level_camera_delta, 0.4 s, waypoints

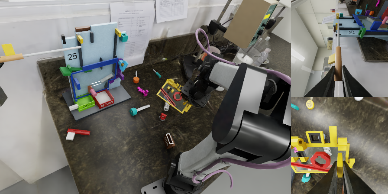R 276 484 442, 3 93 36, 85 16 -50, 9. L -294 294 309, 44 1 90, 1 100 -2, 13. Camera 597, 15 74 66, 98 -20 0

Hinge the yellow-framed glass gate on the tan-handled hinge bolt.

R434448514543474498491 L488495511502496501487
